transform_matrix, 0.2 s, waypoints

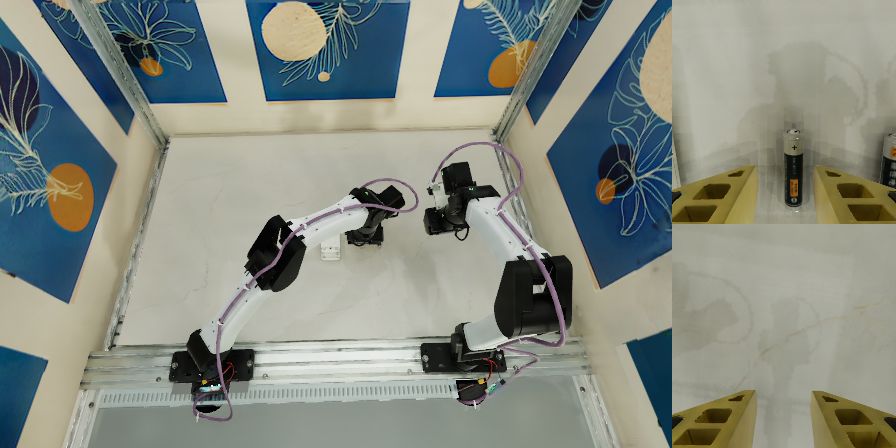R 320 -275 106, 32 5 -95, 16 -99 0, 27. L 333 -76 19, 23 3 -97, -2 -100 -3, 27. Camera -176 3 956, 51 -1 -86, -3 -100 -1
right matrix: 0.934 0.161 0.320 0.320 0.154 -0.987 0.049 -0.275 0.323 0.003 -0.946 0.106; gripper: 0.027
left matrix: 0.973 -0.021 0.230 0.333 -0.028 -0.999 0.029 -0.076 0.229 -0.035 -0.973 0.019; gripper: 0.027

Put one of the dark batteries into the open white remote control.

right matrix: 0.933 0.153 0.325 0.320 0.146 -0.988 0.046 -0.275 0.328 0.005 -0.945 0.105; gripper: 0.028
left matrix: 0.968 -0.015 0.252 0.340 -0.019 -1.000 0.013 -0.080 0.251 -0.017 -0.968 0.014; gripper: 0.028
